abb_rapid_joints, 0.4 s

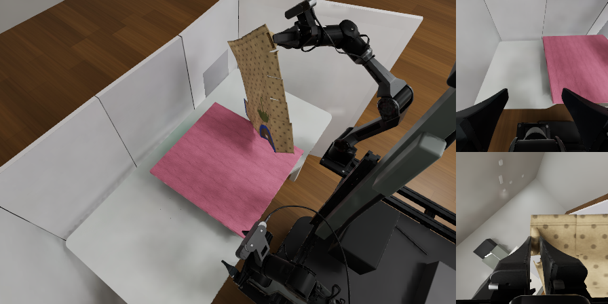R joints -11 72 -85 91 64 -27, 308 -151 606, 54 83 16, 65 -28 -71, 12. L joints 1 0 -29 -1 69 3, 99 306 261, 78 2 -63, 1 -100 -2, 100. Camera 10 463 1116, 31 -41 -86, -80 -60 0
T_ROB_R: MoveAbsJ [-11.1,72.4,-85.4,91.3,63.8,-27.0], vmax, fine, tool0;
T_ROB_R: g_MoveTo 11.6;
T_ROB_L: MoveAbsJ [0.9,0.3,-28.9,-0.7,69.2,3.2], vmax, fine, tool0;
T_ROB_L: g_MoveTo 99.8;

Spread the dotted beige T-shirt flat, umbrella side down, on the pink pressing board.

T_ROB_R: MoveAbsJ [5.9,79.1,-82.9,88.5,56.9,-35.8], vmax, fine, tool0;
T_ROB_R: g_MoveTo 0.0;
